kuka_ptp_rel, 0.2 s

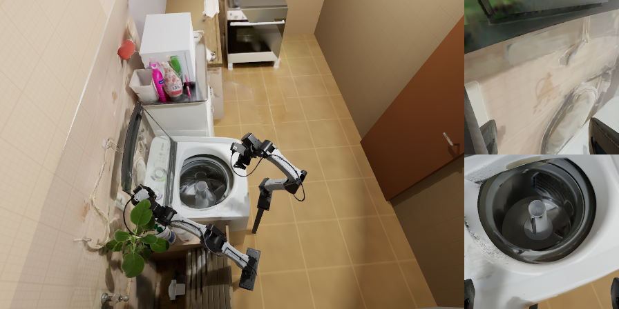R joints -21 56 80 -78 -13 -17, 213 -272 778, 61 0 -79, 1 -100 0, 97. L joints -10 134 125 4 16 -3, 669 65 791, 89 -44 -9, -43 -90 8, 65. Camera 59 395 1939, 14 -50 -85, -96 -27 0

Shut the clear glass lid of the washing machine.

R: GRIP(97.9)
L: PTP_REL {A1 -0.20, A2 -3.11, A3 -5.23, A4 2.69, A5 1.64, A6 0.17}
L: GRIP(45.5)
